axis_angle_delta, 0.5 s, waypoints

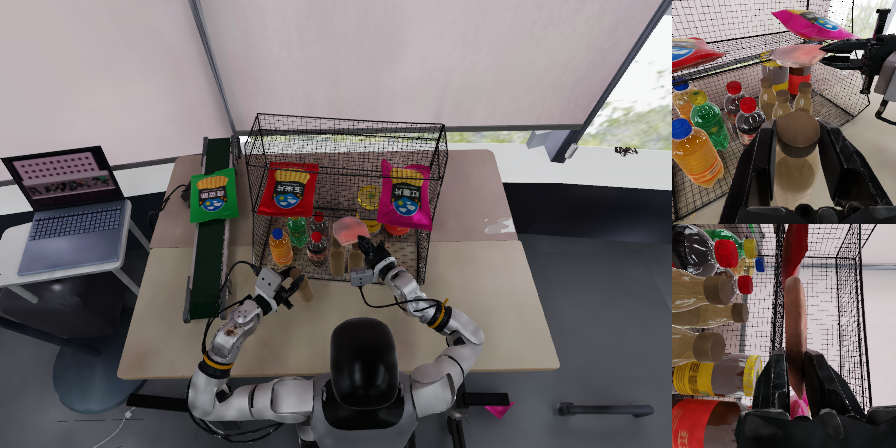R 381 -26 237, 86 50 -11, 9 5 99, 10. L 286 134 252, 74 -65 -18, -66 -75 1, 26. Camera -156 47 1129, 55 -1 -83, -4 -100 -1

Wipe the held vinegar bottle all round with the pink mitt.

right position: 3.3 0.0 0.2; rotation: 0.04 -0.06 -1.00 7.0; gripper: 0.0
left gripper: 0.0
